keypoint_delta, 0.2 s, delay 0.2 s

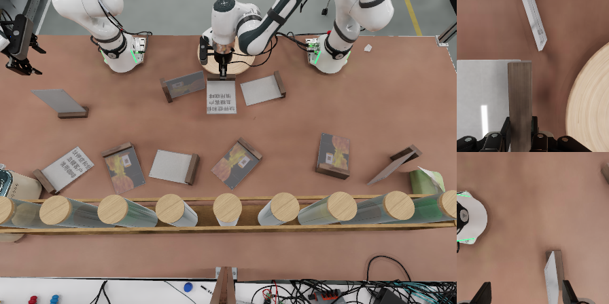R -644 687 586, 8 98 19, -6 20 -98, 75. L -27 927 716, -5 100 -2, -2 2 100, 24. Camera 1046, 0 94 35, 100 0 0

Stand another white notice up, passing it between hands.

R548483463512478529495505529 L495440509497499444494494492
